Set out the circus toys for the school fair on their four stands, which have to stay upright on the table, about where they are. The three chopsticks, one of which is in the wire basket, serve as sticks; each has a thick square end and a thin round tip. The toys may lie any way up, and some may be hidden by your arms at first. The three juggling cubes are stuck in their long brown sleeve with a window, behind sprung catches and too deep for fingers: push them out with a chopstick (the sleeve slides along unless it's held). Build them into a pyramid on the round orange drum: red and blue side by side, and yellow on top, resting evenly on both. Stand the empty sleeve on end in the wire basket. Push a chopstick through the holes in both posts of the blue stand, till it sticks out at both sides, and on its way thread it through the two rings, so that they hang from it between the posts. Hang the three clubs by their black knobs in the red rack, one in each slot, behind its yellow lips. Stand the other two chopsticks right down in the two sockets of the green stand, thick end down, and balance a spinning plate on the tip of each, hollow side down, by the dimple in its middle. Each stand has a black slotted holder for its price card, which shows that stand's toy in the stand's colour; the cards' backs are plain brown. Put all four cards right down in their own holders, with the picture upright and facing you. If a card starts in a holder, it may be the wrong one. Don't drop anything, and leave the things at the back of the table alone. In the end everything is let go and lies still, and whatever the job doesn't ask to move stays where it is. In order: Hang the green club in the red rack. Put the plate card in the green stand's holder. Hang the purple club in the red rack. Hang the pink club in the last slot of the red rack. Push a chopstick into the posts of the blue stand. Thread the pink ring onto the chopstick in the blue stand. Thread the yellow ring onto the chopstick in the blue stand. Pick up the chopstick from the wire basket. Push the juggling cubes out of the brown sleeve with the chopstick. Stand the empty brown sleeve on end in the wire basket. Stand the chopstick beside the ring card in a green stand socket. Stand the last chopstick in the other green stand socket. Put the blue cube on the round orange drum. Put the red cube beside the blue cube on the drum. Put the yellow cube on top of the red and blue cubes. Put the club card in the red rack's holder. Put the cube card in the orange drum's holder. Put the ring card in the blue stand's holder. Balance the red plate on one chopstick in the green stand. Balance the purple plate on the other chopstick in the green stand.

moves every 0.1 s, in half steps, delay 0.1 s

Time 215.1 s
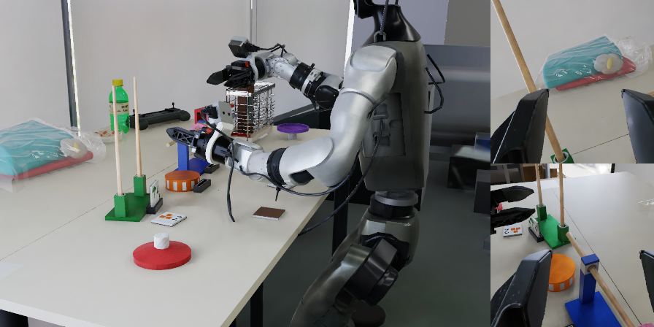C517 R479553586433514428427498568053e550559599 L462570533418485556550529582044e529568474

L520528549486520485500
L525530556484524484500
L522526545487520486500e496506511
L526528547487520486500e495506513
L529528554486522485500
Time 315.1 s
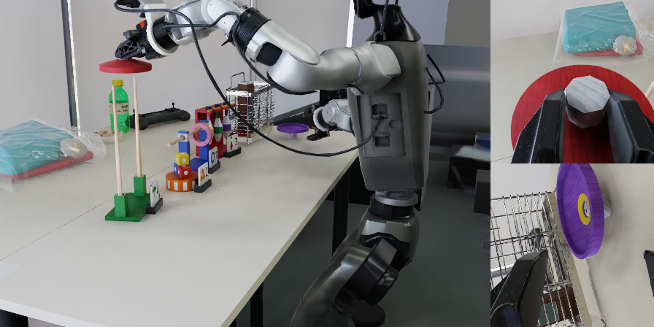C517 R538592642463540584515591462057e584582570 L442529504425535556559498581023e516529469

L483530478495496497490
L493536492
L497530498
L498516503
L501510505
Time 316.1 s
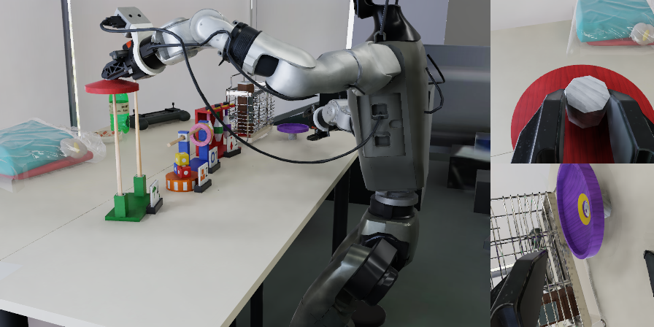C517 R538592642463540584515591462057e584582570 L437537500424537553557499582023e515531469

L502510504
L502510504
L501508503
L501510503
L501510503
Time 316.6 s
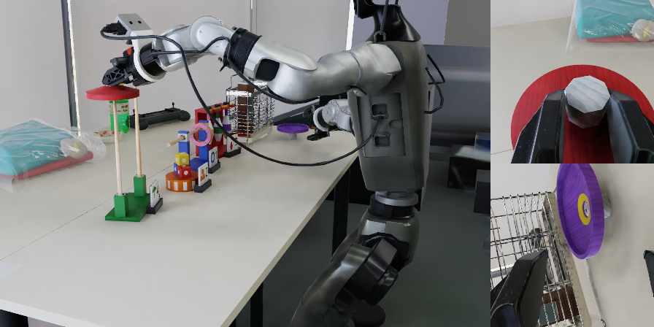C517 R538592642463540584515591462057e584582570 L437540500424537553557499582023e516532469

L502512504
L502510504
L502510504
L502506504
L502504504
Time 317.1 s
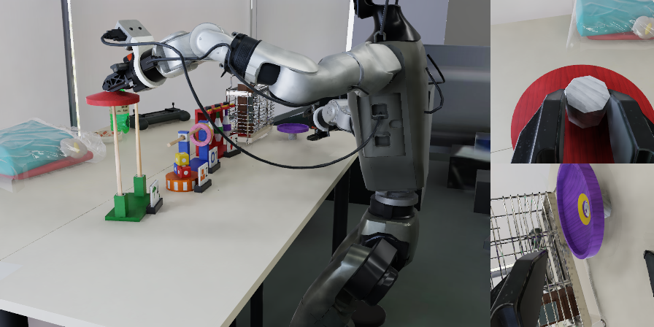C517 R538592642463540584515591462057e584582570 L437542500424537553557499582023e516534468

L502504504
L502504501
L502504501
hold
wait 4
L500502500498500499524
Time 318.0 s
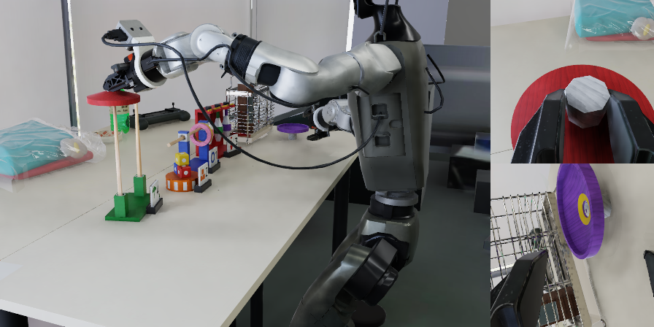C517 R538592642463540584515591462057e584582570 L438542501424537554557499582023e516534468

L500502500498500499524
L500500500500500500515
L500496500
L500494500
L500494500
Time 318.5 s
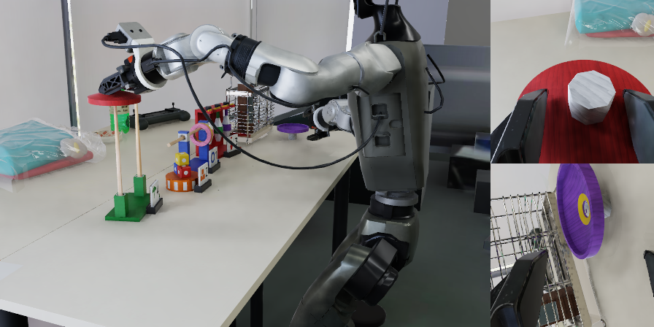C517 R538592642463540584515591462057e584582570 L438543501424538553557499582045e516534468

L500496500
L498496499
hold
hold
hold
hold
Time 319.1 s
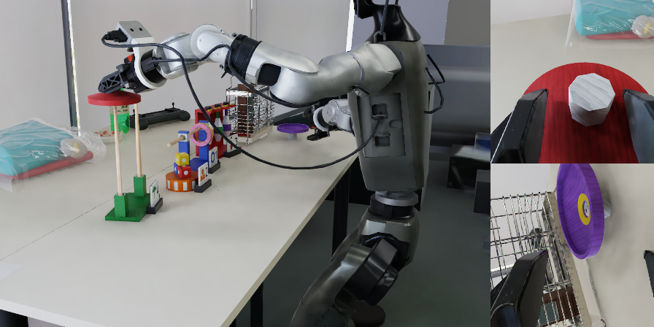C517 R538592642463540584515591462057e584582571 L438542500424537553557499582045e516534468

R494506515500500500483
R488512528500500500483
R487518534498500499491
R489520531
R492518525
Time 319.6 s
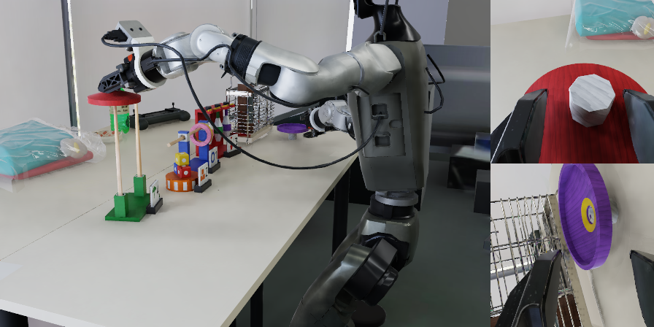C517 R536594646463540584515592463041e582582573 L438542500424537553557499582045e516534468

R493514519
R495510516e482500503
R494508515e480500502
R495508516
R499506513
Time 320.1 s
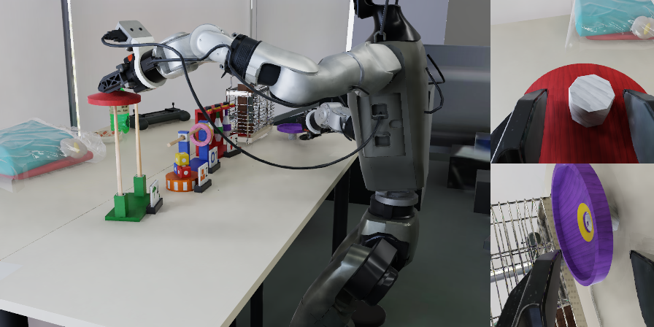C517 R534596650462541583514591461041e579582576 L438542500424537553557499582045e516534468

R497504512
R497502512
R497500510
R499500506
R498498503
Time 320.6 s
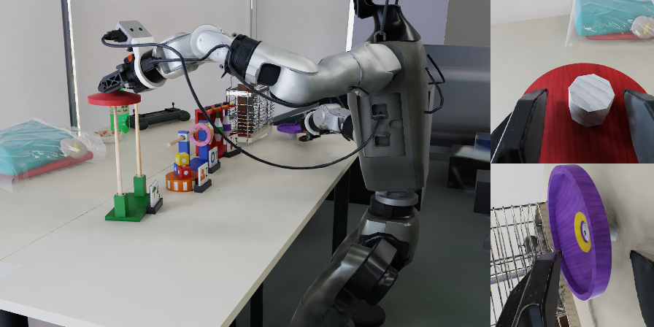C517 R534597652463541583515591462041e578582577 L438542500424537553557499582045e516534468

R498498503
R498498503
R498496503
R497498501
hold
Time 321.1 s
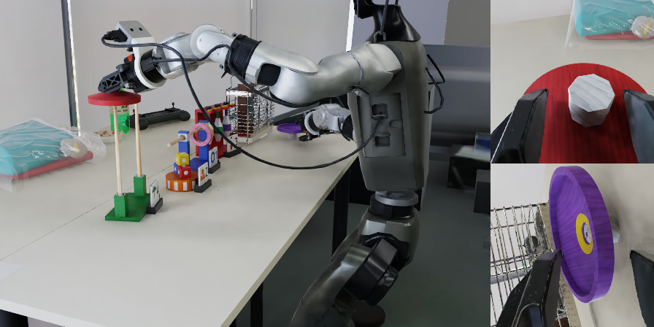C517 R534597652463541584516591462041e578582577 L438542500424537553557499582045e516534468

R500500500502500501465
R500500500500500500465
R500500500500500500480
hold
hold
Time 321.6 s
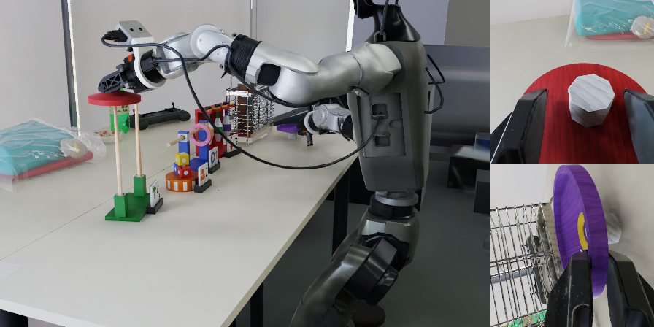C517 R534597652463540584515592463010e578581577 L438542500424537553557499582045e517533468

hold
R499478497503498499491 L514494492
R499456497505496499491 L526488483
R498446492518486492492 L542476476
R497452489529478487491 L551466472
R494456478533474482491 L549464475
R490450473537472484492 L541462485505504503500
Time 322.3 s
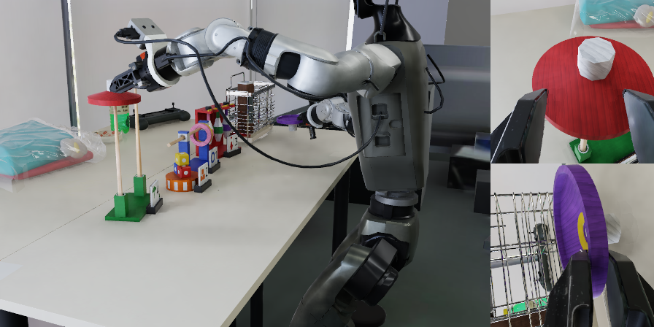C517 R534590651458535584523594473010e582581578 L445541494424540551556500583045e523530463

R489446463539472485492 L523468500507504504500
R489444459540474486492e535496483 L509476505506504506500
R486442453540474486492e533496480 L501484505
R486440448542474487492 L499492497
R488442442542476487491 L500494496
